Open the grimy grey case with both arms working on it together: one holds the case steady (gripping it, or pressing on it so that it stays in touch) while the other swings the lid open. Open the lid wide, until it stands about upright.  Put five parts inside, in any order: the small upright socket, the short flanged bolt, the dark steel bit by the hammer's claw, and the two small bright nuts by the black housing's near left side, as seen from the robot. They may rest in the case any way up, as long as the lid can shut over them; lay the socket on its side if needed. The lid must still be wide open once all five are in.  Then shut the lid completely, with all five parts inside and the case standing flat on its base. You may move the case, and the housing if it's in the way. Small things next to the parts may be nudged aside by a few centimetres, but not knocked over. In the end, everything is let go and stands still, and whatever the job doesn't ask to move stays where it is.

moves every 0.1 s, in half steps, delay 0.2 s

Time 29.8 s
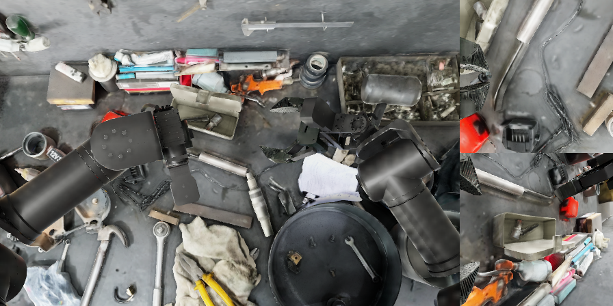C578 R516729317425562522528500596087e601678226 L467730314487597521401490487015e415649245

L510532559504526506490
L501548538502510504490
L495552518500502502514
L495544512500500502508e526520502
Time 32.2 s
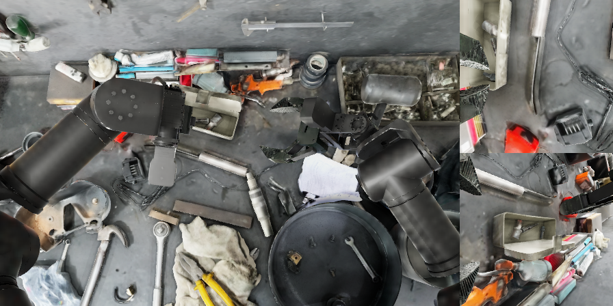C578 R516729317425562522528500596087e601678226 L462725316493597524401490511022e413642246

L407474403495502492500e413478401
L405476403494502494500e423474398
L407482401494502494500
L405484401494502496500
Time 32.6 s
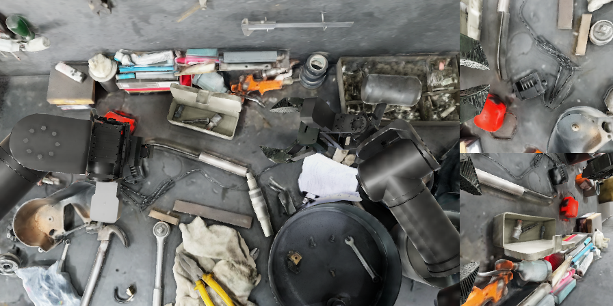C578 R516729317425562522528500596087e601678226 L443719297499598521401496513022e395636227

L401488400494500498500
L401490400494500498500
L401494400494500500500
L401496400494500502500
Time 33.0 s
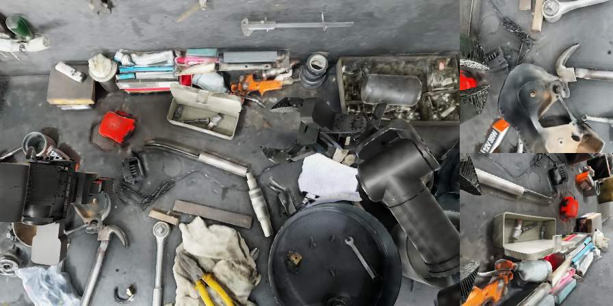C578 R516729317425562522528500596087e601678226 L424716278503598518401500514022e385626207

L403500398494500502500
L402502394494498502500
L404502394494498502500
L404500394494498502500e522416425
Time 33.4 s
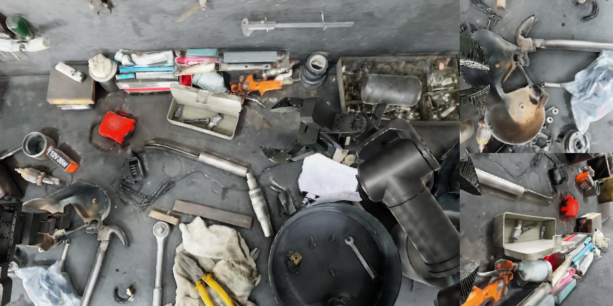C578 R516729317425562522528500596087e601678226 L404715260503599516401500514022e383612188

L424526416494498502500e517440457
L437556429492500503500
L475562460494500500500
L492552479
